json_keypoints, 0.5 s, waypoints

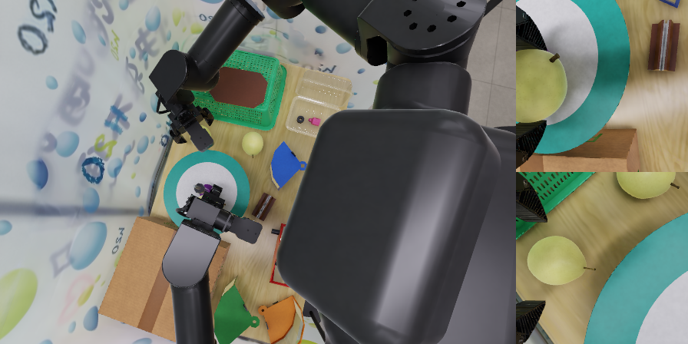R 426 -199 96, 0 0 -100, 63 77 0, 89. L 304 33 184, 21 -3 -98, 18 98 0, 77. Camera 156 19 973, 4 -15 -99, -97 -25 0
{"right": {"points": [425.9, -198.9, 215.8, 391.3, -241.2, 95.7, 460.6, -156.5, 95.8]}, "left": {"points": [278.6, 37.0, 301.3, 312.4, 80.4, 184.2, 295.0, -14.8, 183.8]}}

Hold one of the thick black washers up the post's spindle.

{"right": {"points": [426.1, -199.1, 215.7, 391.3, -241.7, 95.7, 461.0, -156.5, 95.8]}, "left": {"points": [276.6, 36.7, 295.6, 311.9, 86.3, 178.8, 292.0, -20.1, 177.8]}}
